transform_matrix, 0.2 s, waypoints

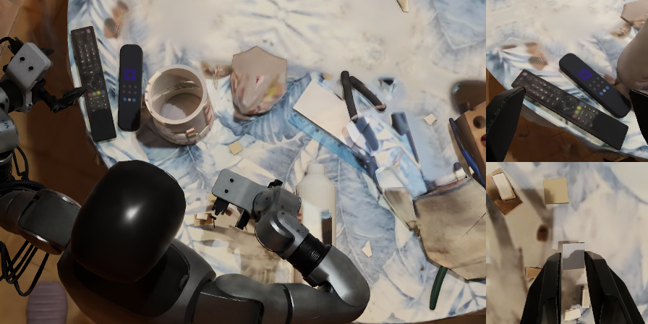R 175 -79 24, -1 36 -93, 100 -2 -2, 17. L 223 281 163, 74 -30 -60, -37 -93 1, 82. Camera 31 -146 1291, 16 8 -98, 44 -90 0
right matrix: 0.028 1.000 -0.006 0.175 0.932 -0.024 0.363 -0.079 0.363 -0.015 -0.932 0.024; gripper: 0.017
left matrix: 0.556 -0.373 0.743 0.223 -0.218 -0.928 -0.303 0.281 0.802 0.007 -0.597 0.163; gripper: 0.082

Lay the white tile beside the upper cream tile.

right matrix: -0.014 1.000 -0.025 0.168 0.929 0.022 0.369 -0.077 0.369 -0.018 -0.929 0.021; gripper: 0.003
left matrix: 0.556 -0.373 0.743 0.223 -0.218 -0.928 -0.303 0.281 0.802 0.006 -0.597 0.164
